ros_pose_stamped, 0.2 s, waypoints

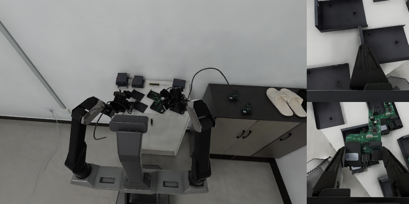R 416 -112 78, 49 59 -64, 78 -63 1, 58. L 436 86 36, 67 -44 -59, -55 -84 0, 0. Camera -218 -93 934, 60 3 -80, 6 -100 0
right_pose: {position: {x: 0.4162, y: -0.1119, z: 0.0780}, orientation: {x: -0.818, y: -0.391, z: -0.383, w: 0.178}}
right_gripper: {position: 0.0583}
left_pose: {position: {x: 0.4363, y: 0.0860, z: 0.0365}, orientation: {x: 0.855, y: -0.255, z: 0.433, w: 0.130}}
left_gripper: {position: 0.0000}

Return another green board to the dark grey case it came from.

right_pose: {position: {x: 0.4080, y: -0.0462, z: 0.0713}, orientation: {x: -0.785, y: -0.455, z: -0.364, w: 0.210}}
right_gripper: {position: 0.0436}
